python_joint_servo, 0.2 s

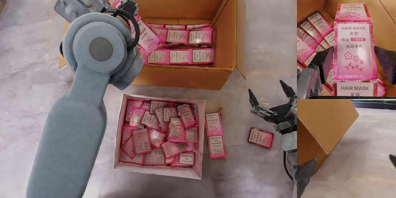R joints -80 72 40 66 15 27 -31, 429 -346 128, 94 25 -25, 27 -96 2, 101. L joints 50 -91 -11 -92 -67 18 -64, 595 91 257, 65 4 -75, 57 -68 46, 58. Camera 302 1 713, 14 4 -99, 1 -100 -4
right.servo_j([-1.401, 1.248, 0.700, 1.150, 0.271, 0.472, -0.547])
right.gripper.move(0.101)
left.servo_j([0.869, -1.586, -0.193, -1.601, -1.176, 0.315, -1.124])
left.gripper.move(0.058)

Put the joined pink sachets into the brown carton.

left.servo_j([0.805, -1.590, -0.150, -1.395, -1.199, 0.265, -1.059])
left.gripper.move(0.048)
